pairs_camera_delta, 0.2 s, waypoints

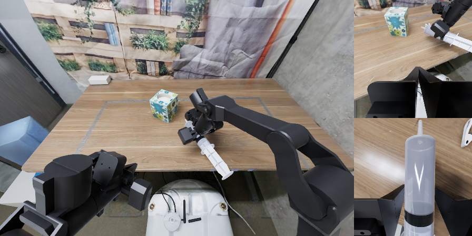R 89 79 585, -12 46 88, 89 -34 30, 43. L -128 145 380, 31 -14 94, 92 28 -26, 0. Camera 554, -1 -68 -73

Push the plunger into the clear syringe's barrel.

R: position x=-9 y=-1 z=+2 rotation rx=-0.1 ry=+9.8 rz=+11.5 grip=-43 | L: position x=+20 y=+30 z=+5 rotation rx=+0.5 ry=+3.1 rz=+3.4
